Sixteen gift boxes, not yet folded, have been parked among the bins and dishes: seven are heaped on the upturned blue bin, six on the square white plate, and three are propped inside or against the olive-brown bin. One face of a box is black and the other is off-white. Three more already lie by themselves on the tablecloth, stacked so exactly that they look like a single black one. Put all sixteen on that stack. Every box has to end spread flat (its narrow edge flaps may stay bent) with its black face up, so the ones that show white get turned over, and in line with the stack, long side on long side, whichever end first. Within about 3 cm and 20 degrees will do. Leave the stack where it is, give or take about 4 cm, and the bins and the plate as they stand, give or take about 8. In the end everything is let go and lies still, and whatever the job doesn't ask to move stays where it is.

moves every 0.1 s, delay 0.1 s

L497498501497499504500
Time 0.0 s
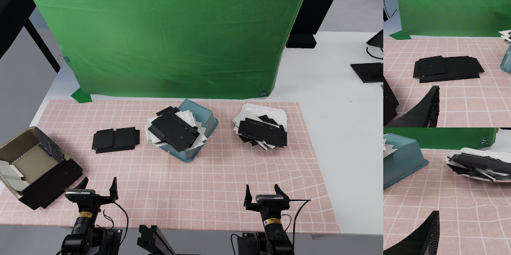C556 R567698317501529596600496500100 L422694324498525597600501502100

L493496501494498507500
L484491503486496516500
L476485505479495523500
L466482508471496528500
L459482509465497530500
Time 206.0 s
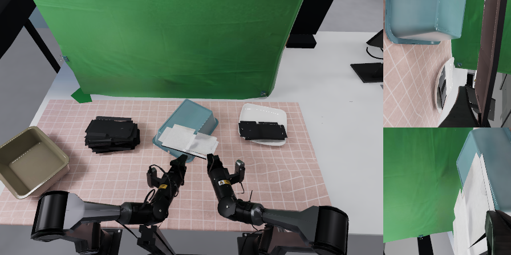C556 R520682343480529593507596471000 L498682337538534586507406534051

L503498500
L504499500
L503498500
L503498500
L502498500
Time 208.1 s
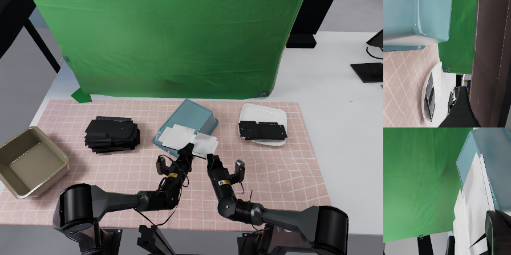C556 R520682343480529593507596471000 L504684351537525590504403525044

L501502503499500500487
L500501502
L499501502
L499501502
L499501502499500500475
L500501501499500500475
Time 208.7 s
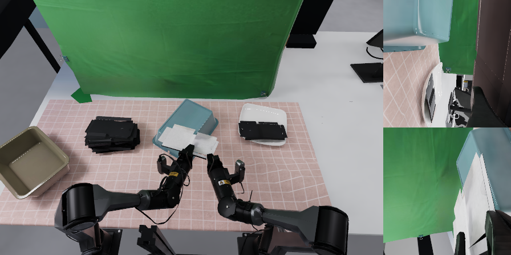C556 R520682343480529593507596471000 L505684352537525589504403525011

L500500500499500500489
hold
hold
hold
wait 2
R500500500500499500540
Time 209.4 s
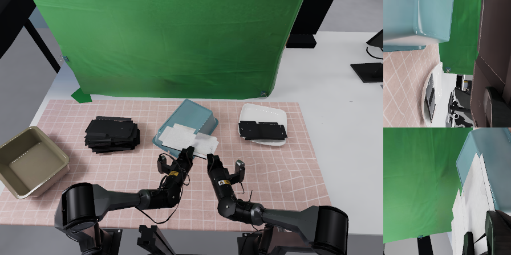C556 R521682343480530593507596471000 L505684352537525589504403526001

R500500500500499500540
R500500500500500500528
R499500500500499500509
hold
hold
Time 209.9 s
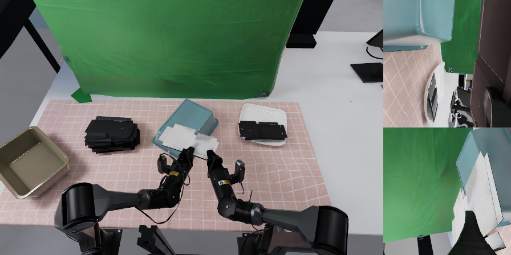C556 R520682343480529593508596472039 L505685352537526589506404526001

hold
R503498492
R505496484
R507495477 L492497503503501504500
R511496476 L486495505506502509500
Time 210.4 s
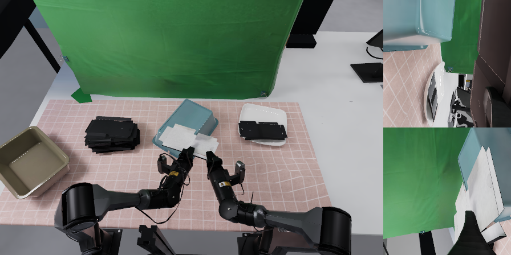C556 R520680339477529593507596472039 L505684352537526589505404526001

R511499484 L470492509513504523500
R509501492500503498500 L458489513519507535500
R499504500500501498500 L446485516524507546500
R492506504501499497500 L442483517527506552500
R474510511501496496500 L440488517525504557500
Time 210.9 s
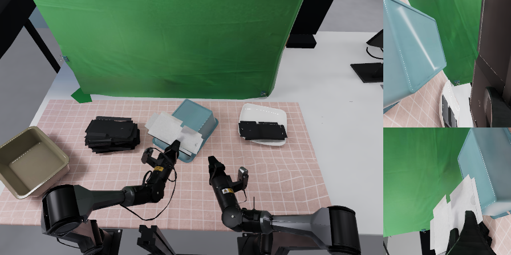C556 R521679336478529593508596472039 L486679358532518593547412501001

R457512516502492496500 L440493517523502559500
R442514520501489497500 L439500517520500561500
R436516522501486499500 L439506517517498562500
R433517523500485500500 L439510517513497563500
R432517523499485501500 L438512517510495563500
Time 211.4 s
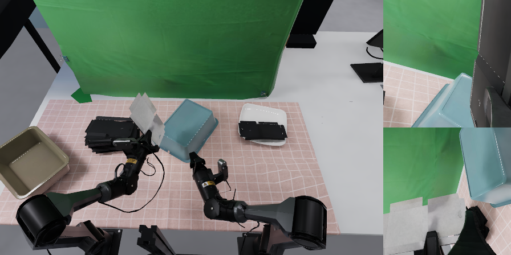C556 R499685344466528590516596476039 L459678367519510598596477484001

R432517523498485502500 L438515517506495563500
R433517523498484502500 L439517517503495563500
R434518523498484502500 L441524517499497563500
R434518523498484502500 L442531517494498562500
R438517521498485502500 L444538517490501561500
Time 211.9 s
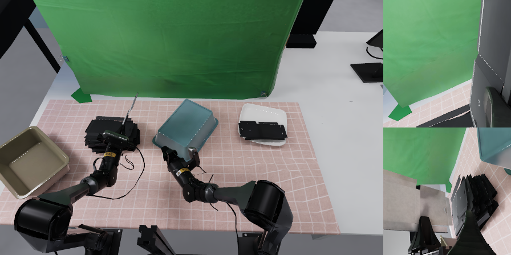C556 R474692353448530580519595477039 L433683375503510599585553492001

R442515520499486502500 L444539517488502559500
R456511515499490501500 L448536517488505554500
R469508511499493501500 L452534516488506550500
R484505506500496500500 L465527512491506538500
R493502504 L475521509493506527500
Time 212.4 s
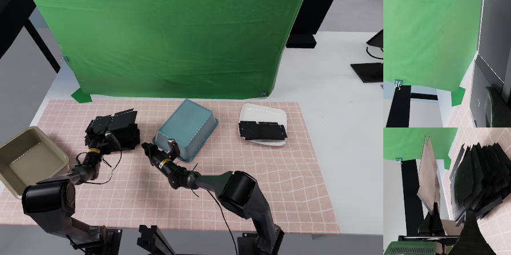C556 R453698360435530570521595479039 L408698382494522597518596479001

R498501502 L487513505495504514500
L495507503497502506500
L499505502498501502500
L499505502
L499505502
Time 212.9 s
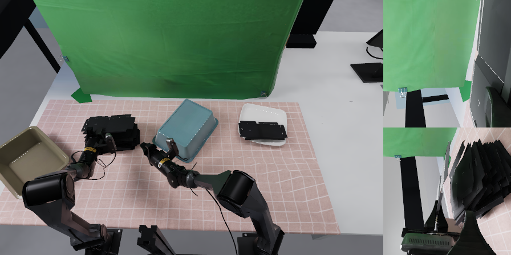C556 R453698360435530569522595479039 L405700383495524597506597477001

L499505501
L499504501
L500503500
hold
hold
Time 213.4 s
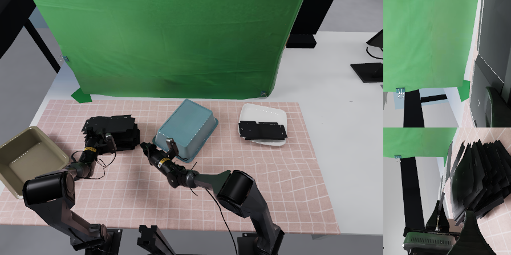C556 R453699361435530569522595479039 L405702383495525597506597475001

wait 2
L500503500
L499506500
L498513499
L498516498
L499515497
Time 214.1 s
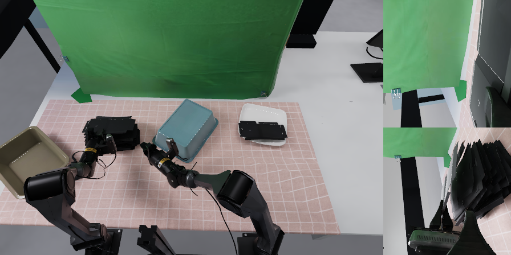C556 R453699361435530569522595479039 L404706384495526596506596474001

L499512497502500499500
L499506497501500499530
L499501498500500499530
L500496497492500498520
L501492497485501497500
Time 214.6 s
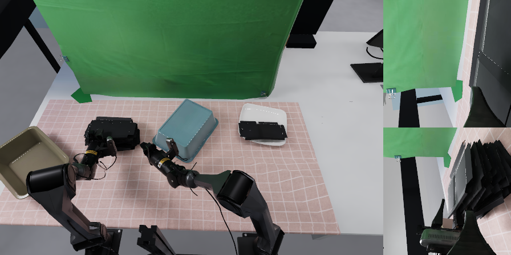C556 R453699361435530569522595479039 L403709383495527596506596473028

L501490491481501497500
L500491484480500498500
L500490474485499499500
L500488467490498500500
L500486468496498500500
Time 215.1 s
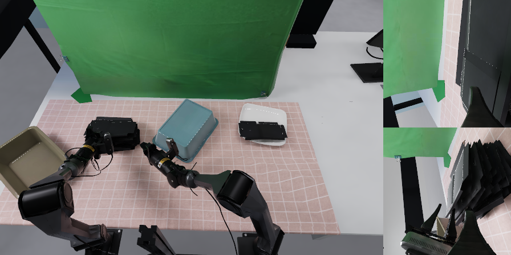C556 R453699361435530569522595479039 L404705378497548588506588452029

L501489470
L501496487497495496500
L500501503496492493500
L498504525492481485500
L499505543491473478500
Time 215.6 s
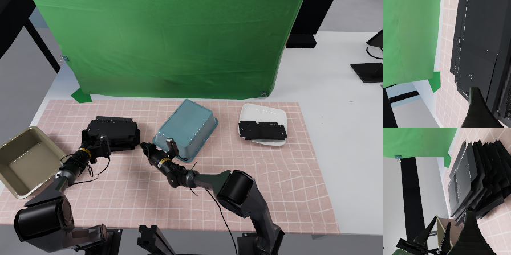C556 R453698361435530570522595479039 L403701374492553584512584448029

L500508548490465474506
L500508536493470478506
L499508540494464477500
L499509548494458474518
L502510555494452469518
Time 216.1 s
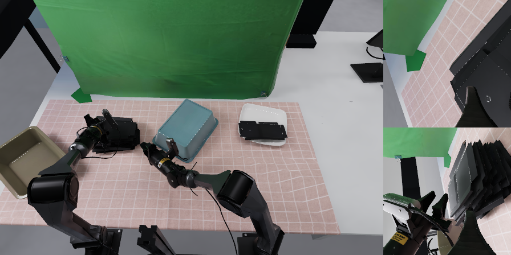C556 R453698361435530570522595479039 L403704392475566571555570454039

L506513552493452461528
L509515549492455457520
L513516543493465455517
L515515538494472456508
L511512526495482465500
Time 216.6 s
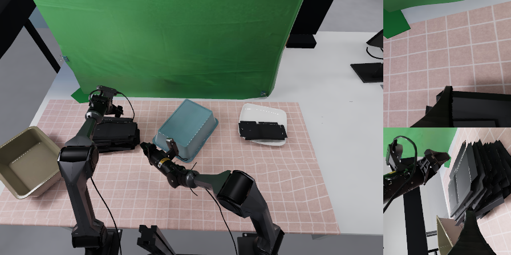C556 R453698361435530570522595479039 L407709418481587546598521501079

L510509517497489474500
L508504507498495485500
L507500502499498492500
L506498500500499496500
L504497500
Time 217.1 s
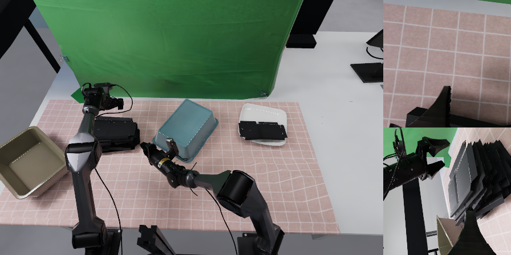C556 R453698361435530570522595479039 L408712422495591541599501510079

L504497500
L504497500
L503497500
L502498500
L501498500
L501498500
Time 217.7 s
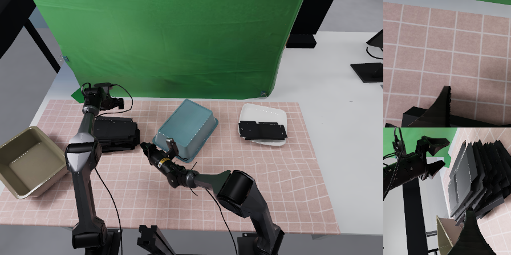C556 R453698361435530570521595479039 L409712422496591541599499511079

L501498500
hold
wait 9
R496500504497499500500
R492500508495497500500
R484501516492494498486
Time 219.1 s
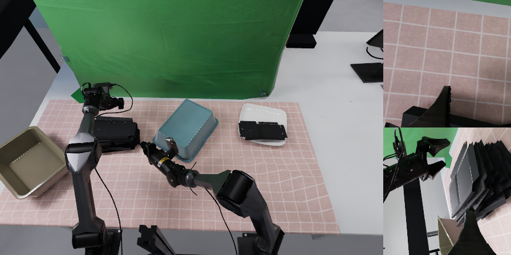C556 R452697363434530569520595478039 L409712422496591542599499511079

R477504521489491495486
R473506525488491491482
R473507526489492489488
R474508525491493488487 L499503500
R475509524492493488492 L499506500499500500500
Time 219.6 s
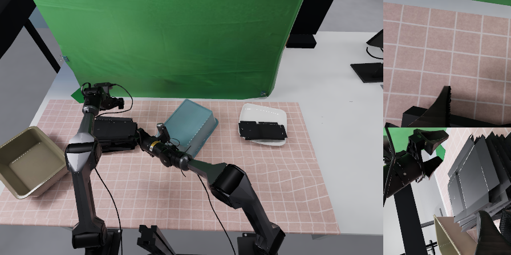C556 R441697375431543558529590468011 L409712422496591542599499511079

R478512521494495489500 L499513500497500500500
R481515517496496490500 L499520500496500500500
R483517514498499492500 L499527500495500499500
R484517513499500493500 L498531500494500499500
R488514509500502495494 L498527500494500499500
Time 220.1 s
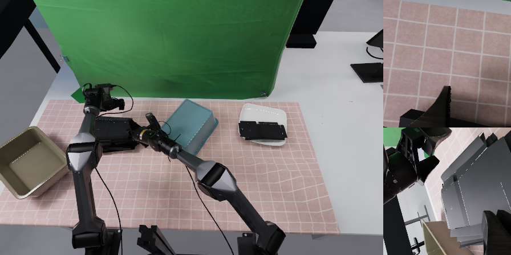C556 R431702385433551554538586466007 L409716422496592539599499511079

R492511505500502496494 L498522499495500500500
R496507500500501497500 L498515499497500500500
R497503496 L498510499
R498501494 L498508499
R497500494 L498508499
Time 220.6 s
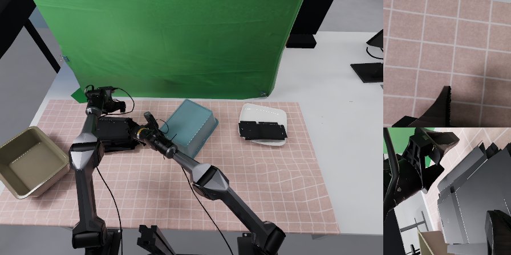C556 R430705388435552556539585465000 L409720422497593536599499511079

R498501494 L498508499
R498501494 L498508499
R498501495 L498507499
R499501496 L498507499
L498505500
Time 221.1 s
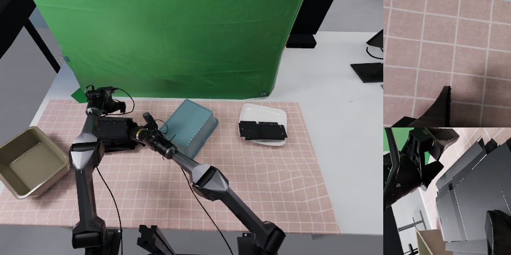C556 R429705386436554555541584465000 L409721422497594535599499511079

L499503500
hold
hold
L500498501
L500498501
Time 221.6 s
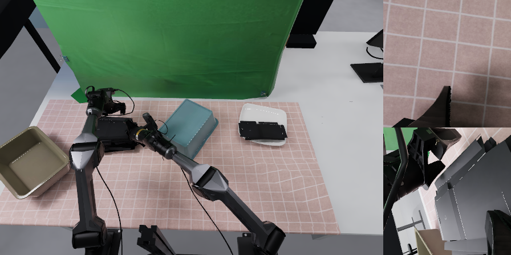C556 R429705386436554555541584465000 L409722422497594535599499511079

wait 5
R500501501 L500499499
R500502501 L500499498499500500500
R500504501 L500500495498500499500
R500505501 L501499493497500499500
R500503501 L501499489496500499500
L501498487495500499500
L501498485495500499500
R499498501 L501498484495500499500
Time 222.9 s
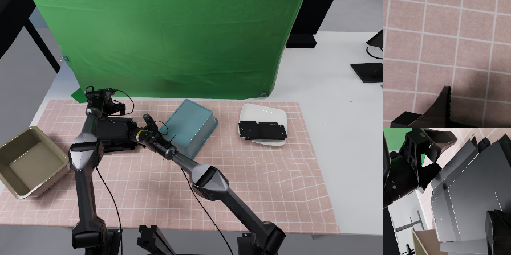C556 R430707386436555554542584464000 L409722419497595532599500511079

R499498501 L501498483496500499500
R500498501 L501498483496500499500
L501498486497500499500
L501498490
L501499494
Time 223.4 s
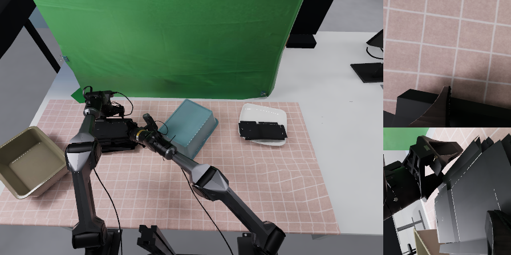C556 R429706386436554555541584465000 L409721414497596528599500512079

L501499497
L501499498
L501499498
L501499498
hold
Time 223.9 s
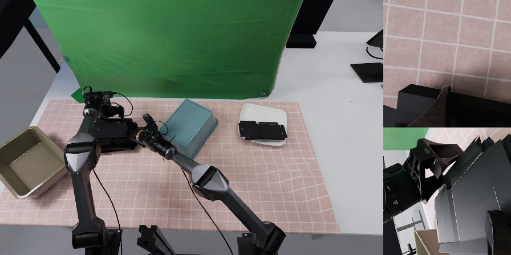C556 R429706386436554555541584465000 L409721413497596528599499512079

hold
hold
hold
R502498499
R504495497
R508492495500500501514
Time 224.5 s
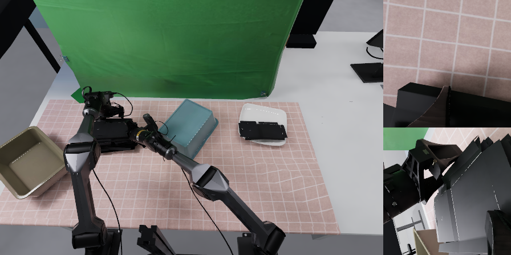C556 R430706386436554554541584465000 L409721413498596527599499512079

R510490492500500503506
R514492490501500505500
R516495488501501506500
R513498489501502507516
R509499491500503508516
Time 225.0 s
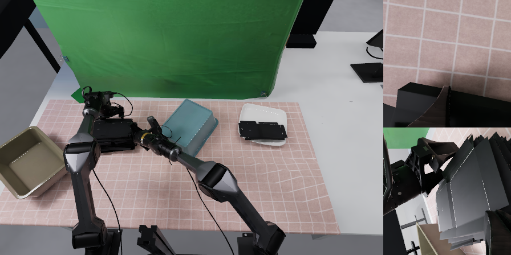C556 R436704380434551555537586465010 L409721413498596527599499512079

R504500494499503508520
R500501497499502507513
R499501498499501504506
R498500498
R498499498
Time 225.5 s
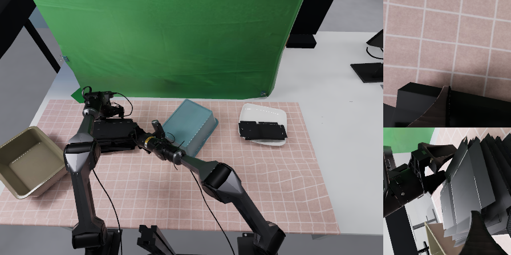C556 R437704379432546557530588464030 L409721413498596527599499512079

R498499499
R498499499
R498499499
R498499499
hold
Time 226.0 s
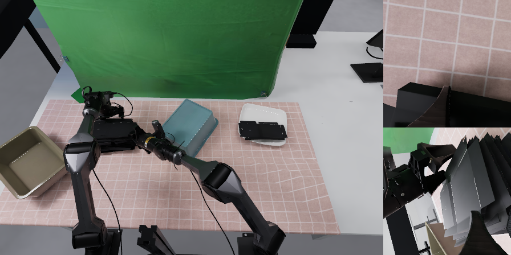C556 R437704379432546557529588463030 L409721413498596527599499512079

hold
hold
hold
hold
hold
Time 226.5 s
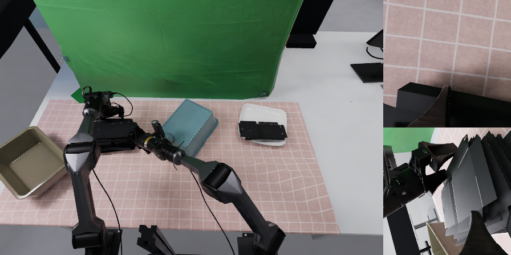C556 R437704379432546557529588464030 L409721413498596527599499512079

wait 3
R499502501
R497502502
R494504504498501499500
R492506505497501499500
R492508505496501498500
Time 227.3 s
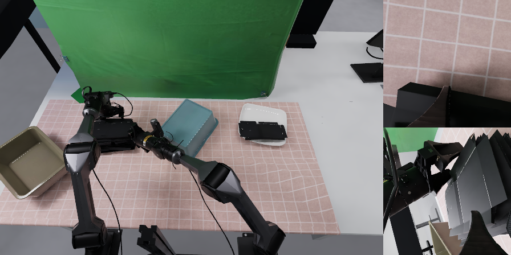C556 R435703381431545557527589463030 L409721413498596527599499512079

R493509505497501497500
R493508506498501497500
R493508506498500497500
R493507506
R494507506
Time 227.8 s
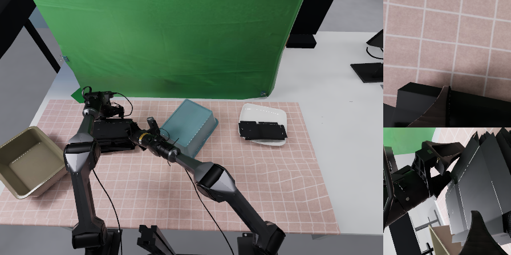C556 R431704383432547556529587461030 L409721413498596527599499512079

R494507506
R494507506
R496507505
R498507504
R500506502499501500500
